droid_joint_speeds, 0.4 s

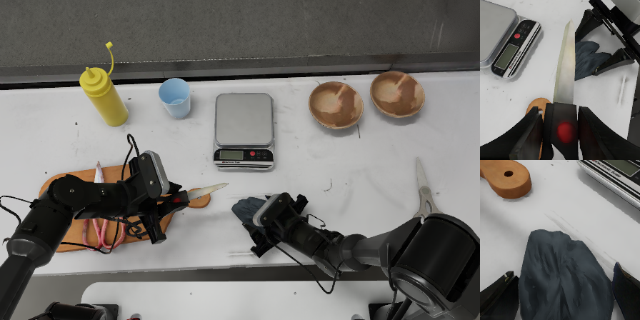R joints 49 101 -19 3 -39 -1, 226 -37 16, 51 57 -65, 75 -67 0, 74. L joints -8 68 -37 -53 52 91, 220 123 156, 25 -64 -72, -94 -34 -2, 27. Camera -3 -4 863, 39 1 -92, -1 -100 -1

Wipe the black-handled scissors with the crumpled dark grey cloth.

[-0.06, -0.66, -0.40, 0.05, 1.18, -0.39, 0.67, 0.00, 0.00, 0.00, 0.00, 0.00, 0.00, 1.00]
